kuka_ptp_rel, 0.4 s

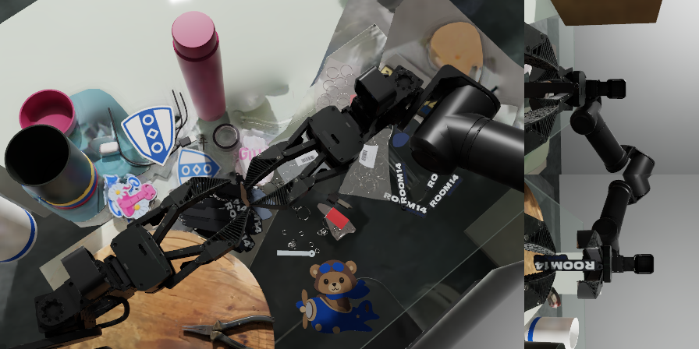R joints -5 -31 27 -72 -33 -29 74, 339 -72 239, 5 100 0, 100 -5 -1, 19. L joints -7 22 -27 -84 21 -13 -69, 342 -48 274, -5 -100 1, -100 5 0, 42. Camera 183 33 976, 22 -17 -96, -61 -79 0

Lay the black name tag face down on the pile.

R: GRIP(6.6)
L: PTP_REL {A1 -0.24, A2 -0.66, A3 -0.55, A4 -0.12, A5 -0.65, A6 0.37, A7 0.63}
L: GRIP(37.7)
